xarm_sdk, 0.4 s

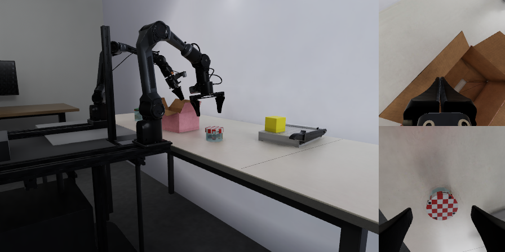R 283 -300 122, 7 -8 -99, 97 -21 8, 99. L 359 18 164, 38 -33 -87, -65 -76 1, 0. Camera -471 -1174 271, 58 79 -18, 80 -60 -1
right.set_servo_cartesian([283.2, -299.5, 122.2, 175.1, 3.7, 77.2])
right.set_gripper_position(840)
left.set_servo_cartesian([359.3, 17.8, 164.2, 179.4, -30.1, -40.1])
left.set_gripper_position(0)

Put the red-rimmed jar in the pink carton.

right.set_servo_cartesian([284.7, -316.1, 121.5, 179.0, 8.4, 76.1])
right.set_gripper_position(850)
left.set_servo_cartesian([359.4, 17.8, 164.3, 179.3, -30.1, -40.1])
